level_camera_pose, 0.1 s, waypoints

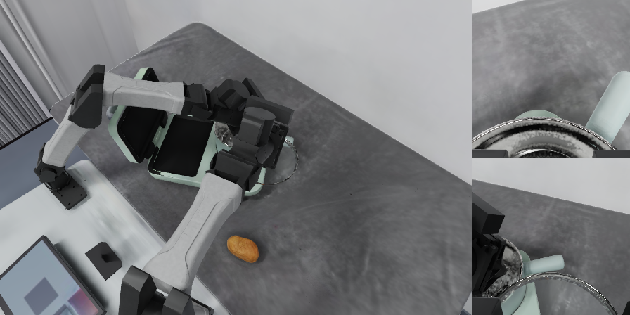R 74 657 469, 37 52 77, 90 1 -44, 27. L 42 808 640, 69 66 31, 41 1 -91, 17. Camera 918, 0 83 56, 100 0 0
R519664367537552577590501456027 L511702410569566531541501409017

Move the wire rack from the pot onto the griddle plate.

R519664367536552577590502457000 L511705411570565531541499409018
